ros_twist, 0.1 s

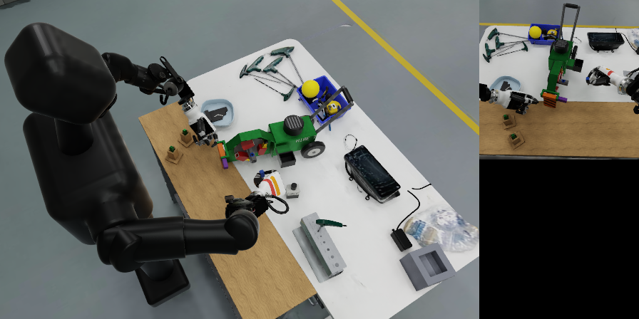R 451 -81 143, 13 90 -41, 98 -18 -7, 13, tips -40 132 183, -44 169 202, -47 126 145, -65 132 133, -87 137 128. L 359 127 102, -10 -99 10, 56 -14 -82, 17, tips 36 112 196, 39 165 208, 41 119 149, 61 124 139, 84 127 136. Camera 92 -569 1270, 24 44 -86, 87 -49 0

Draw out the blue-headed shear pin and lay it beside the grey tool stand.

right_twist: {linear: {x: -0.028, y: -0.126, z: -0.030}, angular: {x: -0.37, y: 0.00, z: 0.12}}
right_gripper: {position: 0.000}
right_thumb: {thumb_x: 0.000, thumb_y: 0.000, thumb_z: 0.000}
right_index: {index_x: 0.000, index_y: 0.000, index_z: 0.000}
right_middle: {middle_x: 0.000, middle_y: 0.000, middle_z: 0.000}
right_ring: {ring_x: 0.000, ring_y: 0.000, ring_z: 0.000}
right_little: {little_x: 0.000, little_y: 0.000, little_z: 0.000}
left_twist: {linear: {x: 0.000, y: 0.000, z: 0.000}, angular: {x: 0.00, y: 0.00, z: 0.00}}
left_gripper: {position: 0.022}
left_thumb: {thumb_x: 0.000, thumb_y: 0.000, thumb_z: 0.000}
left_index: {index_x: 0.000, index_y: 0.000, index_z: 0.000}
left_middle: {middle_x: 0.000, middle_y: 0.000, middle_z: 0.000}
left_ring: {ring_x: 0.000, ring_y: 0.000, ring_z: 0.000}
left_little: {little_x: 0.000, little_y: 0.000, little_z: 0.000}
